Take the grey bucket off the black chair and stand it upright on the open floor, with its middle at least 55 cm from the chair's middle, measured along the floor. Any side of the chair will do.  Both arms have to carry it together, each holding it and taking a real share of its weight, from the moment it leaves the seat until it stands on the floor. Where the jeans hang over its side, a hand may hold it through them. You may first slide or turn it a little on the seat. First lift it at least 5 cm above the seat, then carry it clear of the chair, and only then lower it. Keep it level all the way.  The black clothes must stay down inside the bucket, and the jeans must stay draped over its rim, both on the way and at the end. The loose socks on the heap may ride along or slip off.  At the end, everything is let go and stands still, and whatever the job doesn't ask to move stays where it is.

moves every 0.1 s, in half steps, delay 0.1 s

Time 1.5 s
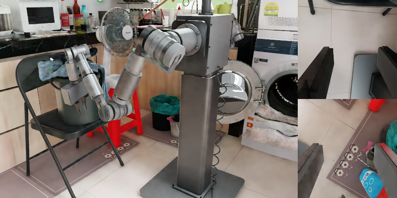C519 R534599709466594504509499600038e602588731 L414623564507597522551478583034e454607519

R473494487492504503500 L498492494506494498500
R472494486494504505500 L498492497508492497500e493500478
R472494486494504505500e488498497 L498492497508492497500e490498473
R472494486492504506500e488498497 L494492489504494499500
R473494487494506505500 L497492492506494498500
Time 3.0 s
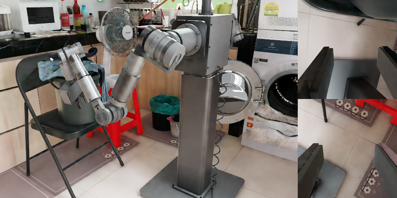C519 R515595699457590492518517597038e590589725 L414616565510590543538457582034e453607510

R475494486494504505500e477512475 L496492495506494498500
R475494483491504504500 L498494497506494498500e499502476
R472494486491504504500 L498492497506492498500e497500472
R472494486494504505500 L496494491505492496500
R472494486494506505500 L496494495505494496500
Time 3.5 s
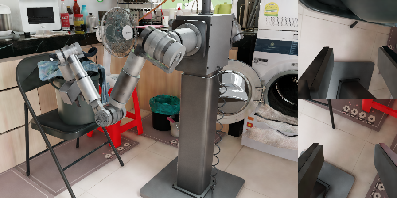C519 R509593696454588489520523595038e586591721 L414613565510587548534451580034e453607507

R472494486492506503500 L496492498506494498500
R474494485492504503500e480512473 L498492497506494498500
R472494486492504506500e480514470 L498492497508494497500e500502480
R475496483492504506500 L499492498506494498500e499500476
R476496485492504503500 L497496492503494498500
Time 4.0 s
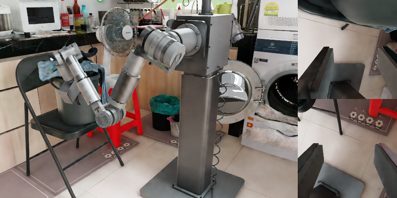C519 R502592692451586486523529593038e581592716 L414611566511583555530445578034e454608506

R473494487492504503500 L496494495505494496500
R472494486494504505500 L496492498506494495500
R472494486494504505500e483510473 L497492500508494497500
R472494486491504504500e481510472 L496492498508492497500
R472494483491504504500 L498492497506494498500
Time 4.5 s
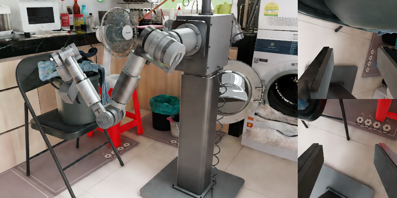C519 R496591689448583483525534591038e577593712 L413609566510579561525439575034e454608505

R474494485494506505500 L499492498506494498500
R476494488494504505500 L497492500505494496500
R476496488492504503500 L497492500505494496500e502502493
R473496487492504503500 L496492498508494497500e504502492
R472494486494504505500e484508472 L496494498506494498500
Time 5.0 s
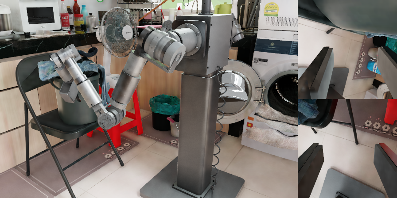C519 R490589685444581480527540587038e574594708 L413606567510574566521433572034e456609506

R475494486492506506500e485510469 L496494498505494496500
R474494482491504504500 L497492500506494495500
R472496486492504503500 L497492500508494497500
R472494486492504503500 L497492500508494497500
R477494489492504503500 L497494500505494496500
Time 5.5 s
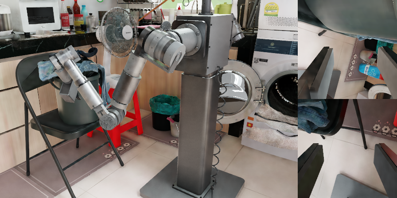C519 R483588681441577477529547584038e571596702 L413603568509569572516428567034e458610506

R474494489494504505500 L497494500505494496500
R473496487494506505500 L497492500506494498500
R475496486491506504500e489508471 L496492501506494498500
R475494486491504504500e487506470 L496492501506494495500
R472494483491504504500 L497492500506494495500e508502521
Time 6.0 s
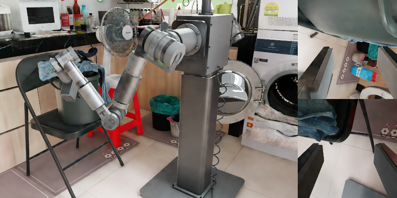C519 R476586678437574475530553580038e568596697 L412601569508564577512423563034e459611508

R472494486494504505500 L497492500508494497500e508502524
R473496487494504505500 L496490505508494497500
R477496489492504503500 L497494502505494496500
R476496488492504503500 L497492500505494496500
R473496487492506503500 L497492500508494497500
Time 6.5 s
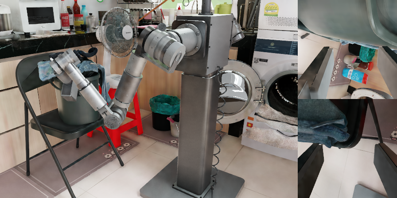C519 R471585675434570473530557576038e566597693 L412599570506559580507419559034e461611512

R473496487492506503500 L496492501508494497500
R475494486492504503500 L496494501505494496500e507500522
R475494486492504503500 L497494502505494496500e506500525
R473494487494504505500e491504472 L496490505508494497500
R473496487492504506500e491504472 L497492502508494497500
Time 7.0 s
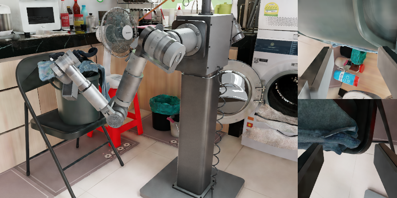C519 R464584671431567472531562572038e564596689 L411596571504553584503415553034e463612516

R478496487491504504500 L497494500505494496500
R477496489492504503500 L497494500506494495500
R474496489492506503500 L497492502508494497500e505498524
R473496487492506503500 L497492502506494495500e506496528
R474496485492504503500 L496490505506496495500
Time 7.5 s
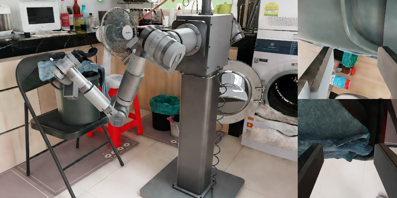C519 R457582668428562470531568566038e562597684 L411593572502547589498412547034e465612520

R473494487492504503500 L497492502508494497500
R473494487492504503500 L496492501508494497500
R473496487494504505500 L496494501506494495500
R477496489494504505500e501500502 L497494500505494496500e505496524
R480498490492504503500e501500504 L498494501505496496500e505494526
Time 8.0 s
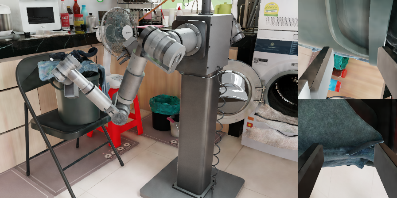C519 R451581664425558469530573562038e560596680 L410591573499541591494409541034e466612523

R482502493496504501500 L497492502506496498500
R481498494494504502500 L497494500503496498500
R484496495495504504500 L497496500503496498500
R485496496497504502500 L497498500503496498500
R486496495496502501500e499498508 L497498500503496498500e503494518
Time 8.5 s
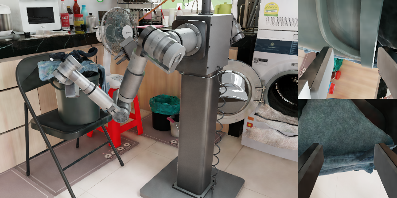C519 R447580662423555469531575558038e560596680 L410589574498537593492407536034e468611527

R486498495494502502500e501498512 Le503494520
R487500500 L498496501503498498500
R490500500498504501500
R492498499 L498500497500496497500
R490498497497502502500 L498498497
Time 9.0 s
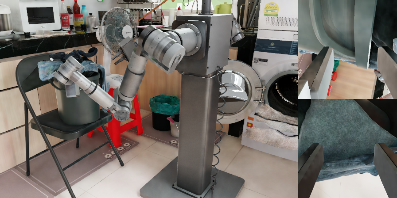C519 R444580660422554469531577556038e559596680 L410588575496534594490406534034e468610531

R492500499 L499500498502498499500
R492500499e503498510 L499500498
R493500500496502501500e502498513 L499500498500498497500
R494500505
R495500504 L498502497502498499500
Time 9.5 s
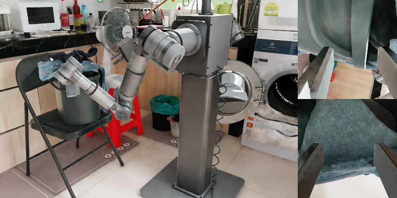C519 R443579659421553468530578554038e559596681 L409588575496533594490406532034e469610531

R494498502 L498502497
R493500500 Le500496513
R493498500497504502500 L499500498500498497500e500494513
R493498500 L498494501
R494500499e503498510
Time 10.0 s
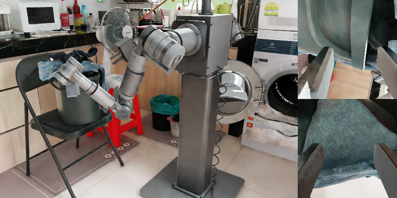C519 R441579659420552468530579553038e559595681 L409587575495532595488406531034e469610533

R496500501e502498513 L498500501502498499500
R495500506 L498500501
R492500503 L500498500
R494500502497502502500 L500498500503500500500
hold
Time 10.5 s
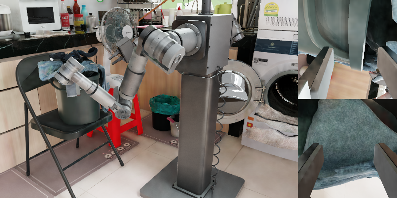C519 R440579658420551468530579553038e559595682 L409587575495531595488405530034e469610533

hold
hold
hold
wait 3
L498502511
L498504521500498500500
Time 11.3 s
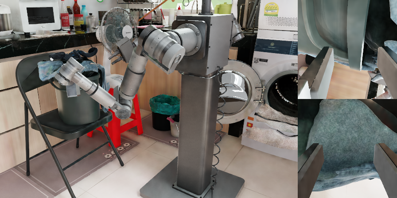C519 R440579658420550468530580552038e559595682 L409587576494530595488405529034e470610534

L501504524
L502502516
L501502514
L500504517500498500500
L502504516
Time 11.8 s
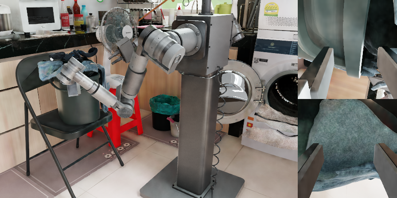C519 R440579658420550468530580552038e559595682 L408587580493530595487405529034e472610537

L502502516
L500502513
L501502512
L501502512
L500504510e507508490
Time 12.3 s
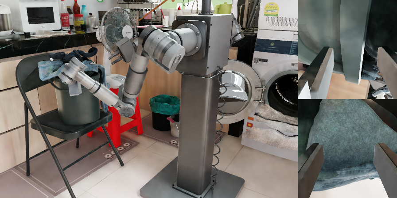C519 R440579658420550468530580552038e559595682 L408588584492530595487405529034e473610538

L500504510e506510485
L500506507
L500504507
L501502504
L501502504
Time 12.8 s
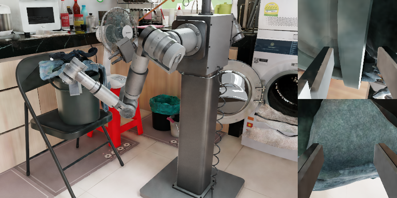C519 R440579658420550468530580552038e559595682 L408588586492530595488405529033e475611537

L499502506
L499502506e504508485
L501502504e504510482
L501506502
L501504504
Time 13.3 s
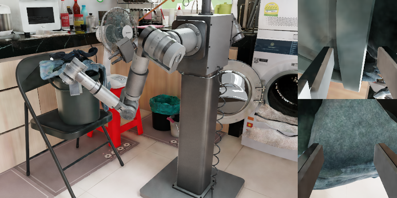C519 R440579658420550468530580552038e559595682 L408589587492530595487405528033e475612536

L499502506
L500500503
L501500504e502506486
L499502506e504508485
L500506503
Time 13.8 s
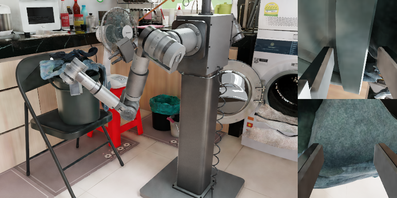C519 R440579658420550468530580552038e559595682 L408589589492530595487405528033e476612535

L501502504
L501502504
hold
Le502504489
Le502504489
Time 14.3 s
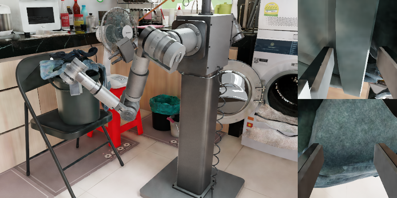C519 R440579658420550468530580552038e559595682 L408589589492529595487405528033e476613534

hold
hold
hold
hold
L500500500500500500467
L502502499500500500467
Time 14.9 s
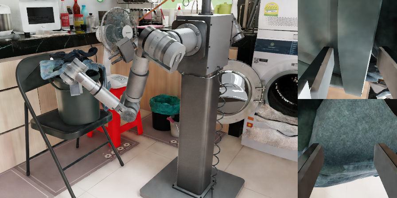C519 R440579658420550468530580552038e559595682 L408590589492530595487405529021e474613532

R497502500 L491502492500510500479
R494504499 L480500487499522498479
R494504499 L475498483498522501479
R490508500 L474498482498522501490
R486512501 L472500483500524500490
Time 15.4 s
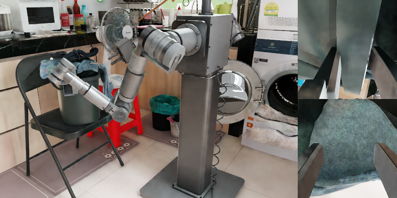C519 R439580659420550468530580551038e559595682 L405589587509530595491405530021e464609527

R487512500 L474500485500522500490
R486514501e499494508 L473500487500522500490
R481516502e497494510 L472500489500524500490
R482518503 L474498489498522501490
R484516502 L478498491498518501490
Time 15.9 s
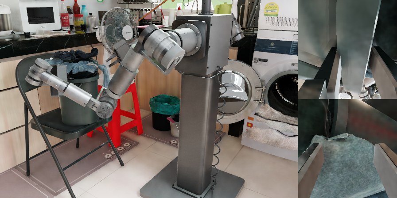C519 R434584659420550468530580551038e559595682 L399589585529529591497405531021e449601520

R486514501 L481498494500514500490
R486512501 L484500495500512500490
R489510498 L486498495500512503490
R489508498502502499500 L488498497500512503490
R490508500 L489498498500508500490
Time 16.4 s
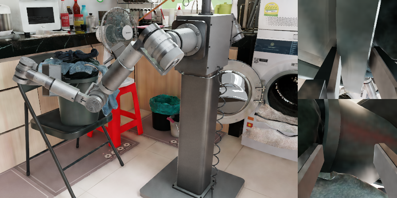C519 R431587659420551469531580552038e558594681 L395590584540529587501405531021e440593517

R492506499 L492500499500506500490
R492506499 L493500498500508500490
R492506499 L493500498500508500490
R493506500 L494500499
R494504499 L494498499500504500490
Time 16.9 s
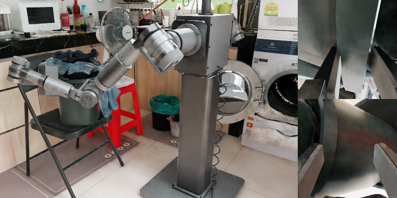C519 R429589660420551469531580552038e557594681 L394590584545529585503405531021e435588516

R494504499 L494500499500506500490
R494504499e500496510 L494500499
R496504501e500496510 L496500498501504502490
R497504502 L497500500
R497504502 L497500500498502501490
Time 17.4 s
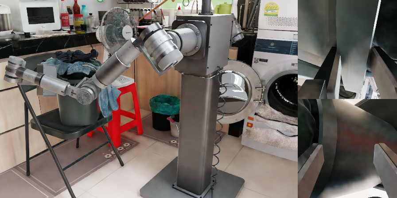C519 R427590659420551469531580551038e557593681 L392590584548529583504405531021e432584515

R496502501 L497500500498504501490
R496502501 L496500501
R497502500 L494500499500504500490
R497502500 L496500498
R497504500
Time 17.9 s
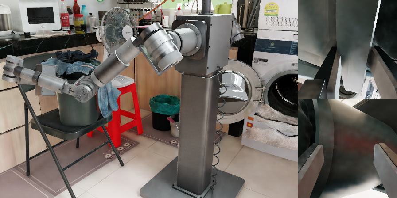C519 R427591660420551469531580552038e557593681 L392590584550529581505405531021e430581515

R497504500 L497500500500504500490
R494504499
R494502499 L496500498500504500490
L497500500
hold
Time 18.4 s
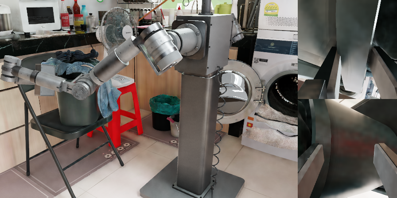C519 R426592660420551469531580552038e556593681 L391590584552529580505405531021e429579515

hold
hold
hold
hold
hold
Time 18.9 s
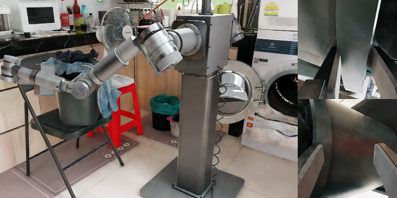C519 R426591660420551469531580552038e556592681 L391590584553529580505405531021e429578515

hold
R492500493498500501500 L500500500500500500514
R484500489 L499500498500500500511
R485500486497498500500 L494498489498490504506
R486498488 L488496481496480505500
R487498492498500501500 L489500478496480505500
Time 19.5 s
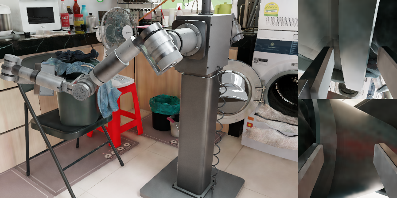C519 R423592658420550468530581551038e555591680 L390589581546532583505406533033e431582514

R486498491497500502500 L497506480495480506500
R486498488 L500510480496476508500
R490498490 L502512486496482505500
R490500490 L506512491497488502500
R489502488 L508510494498490504500
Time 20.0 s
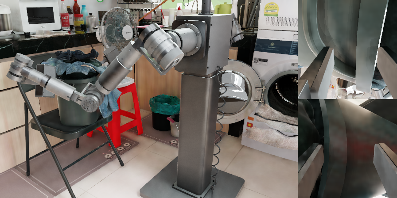C519 R420591655419549467530582549038e553590678 L389591577531537588504407537033e438592512

R490500487 L508510494498490504500
R490500487 L506510495498490501500
R490500487 L506510498498490501500
R492500489 L506508498498492501500
R493502490e496494505 L506506501
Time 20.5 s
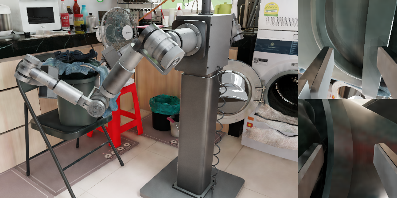C519 R417591653419549468530582549038e551588677 L390593576521539589503408540033e444598513

R494502492e498496507 L504504505
R495502496 L502504506
R495502494 L502504506
R496502495 L502502506
R496502495 L501502504
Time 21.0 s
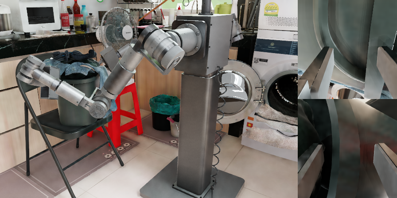C519 R415591651419549467529582549038e550587677 L391594577521539590503408539033e445599513

R496500495 L502502503
R498500494 L502502503
R498500494 L501502504
R496500495
R498500497
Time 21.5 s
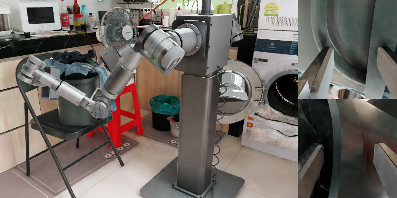C519 R415592650419549467530582549038e550587676 L391594578521539590503408539033e446599514

R498502497
R498504497
R498504497
R498502497
R498502497
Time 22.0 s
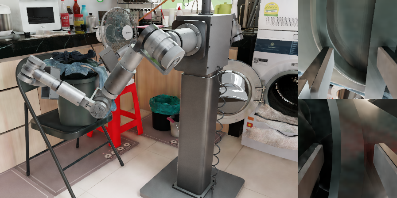C519 R414592650419549467530582549038e550586676 L391594578521539590503408539033e446599514

R499504496
R498502497
hold
hold
hold
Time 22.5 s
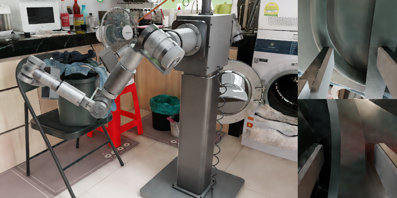C519 R413593649419549467530582549038e549586675 L391594578521539590503408539033e446599514

hold
R502500499500498500494 L500492500
R502500499500498500494 L498482501
R500500503500500500489 L498480501
R501502502500500500489 L498480501
R500500500500500500489 L500482500
R500500500500500500489 L499484498
